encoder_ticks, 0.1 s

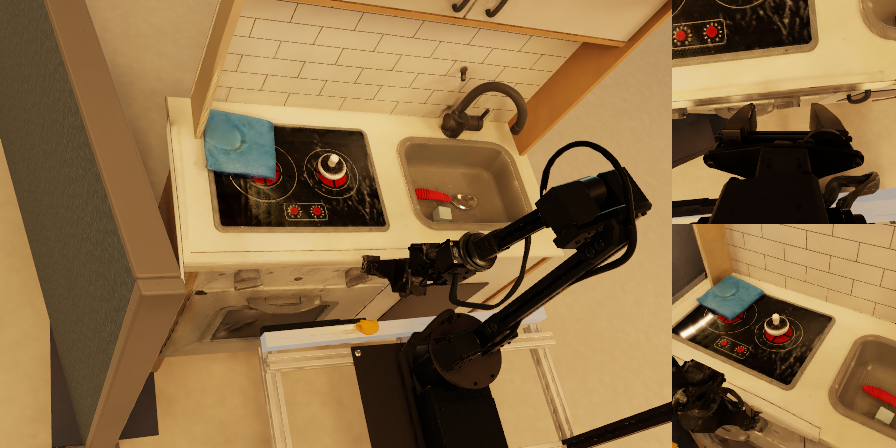R joints 16 0 80 15 -20 -173, 165 26 101, 45 2 -89, -7 -100 -5, 54. Camera -213 495 916, 44 -40 -80, -17 -92 36
2228,2054,2956,2213,1822,74,54

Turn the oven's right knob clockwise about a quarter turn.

2284,2323,2911,2228,1652,66,56
